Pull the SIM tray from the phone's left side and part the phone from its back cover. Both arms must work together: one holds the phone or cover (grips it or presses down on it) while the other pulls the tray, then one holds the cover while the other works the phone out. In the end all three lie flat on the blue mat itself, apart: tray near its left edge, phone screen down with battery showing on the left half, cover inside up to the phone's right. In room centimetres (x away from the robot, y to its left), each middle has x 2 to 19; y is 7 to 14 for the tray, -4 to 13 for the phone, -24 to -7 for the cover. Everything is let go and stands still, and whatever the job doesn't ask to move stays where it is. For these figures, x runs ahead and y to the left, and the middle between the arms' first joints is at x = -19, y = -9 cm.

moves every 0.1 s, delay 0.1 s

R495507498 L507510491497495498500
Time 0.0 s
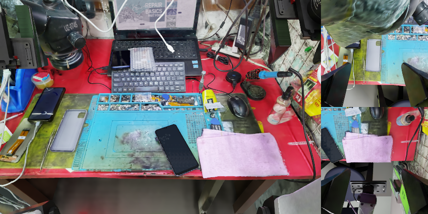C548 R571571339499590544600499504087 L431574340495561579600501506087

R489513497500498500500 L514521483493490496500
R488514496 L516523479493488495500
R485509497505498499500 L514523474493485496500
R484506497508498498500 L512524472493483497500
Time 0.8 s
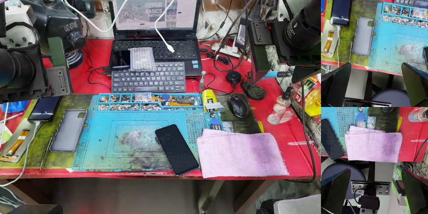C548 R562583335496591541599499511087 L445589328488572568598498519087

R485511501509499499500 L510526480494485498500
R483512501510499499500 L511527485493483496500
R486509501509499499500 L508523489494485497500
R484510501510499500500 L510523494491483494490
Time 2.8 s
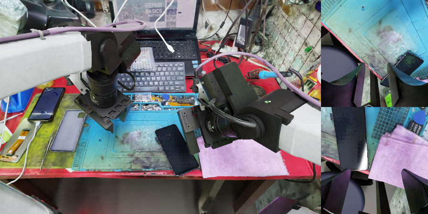C548 R531624324480583552592498539087 L478621331482597516556497583038

R475518505506499504500 L519515504490480495500
R479515504505500503500 L515511503491483495500
R478517503504500502500 L516515507491482494500
R474517505505500503500 L518516514492480491500
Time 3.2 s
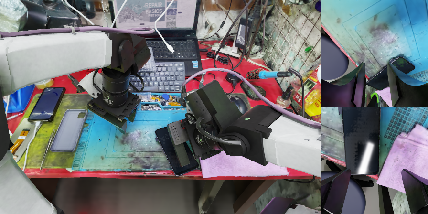C548 R525631322478582552591498542087 L483626334485599507542500591038

R478514504505500503500 L516512513494484492500
R487507505504502503500 L516515517494483491500
R493495509506503504500 L516514518496484491500
R494493509505503503500 L518514522496484490500
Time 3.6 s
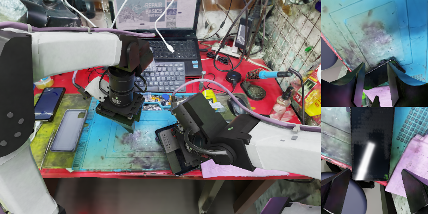C548 R521636322476582552590498545087 L489631341491600501526501597038

R496495507504503502500 L513510515496488492500
R497495506504502502500 L512508513496489493500
R497496505503502501500 L511506511497490493500
R498497503 L510507512497491494500
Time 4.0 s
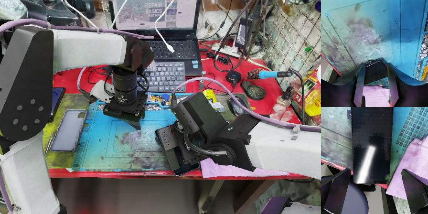C548 R520635323476580554590498543087 L492634345497600500517500598038

R499499501 L508508509496492494500
R499499501 L507506509496493495500
L507505508496493495500
L507504507497494496500
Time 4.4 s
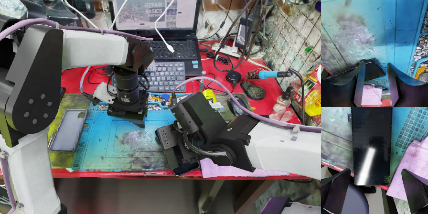C548 R520635324476580555591498542087 L494636348501600499512500599038

L507505506496494496500
L506505506496494496500
L504504504496495497500
L503502502497497497500
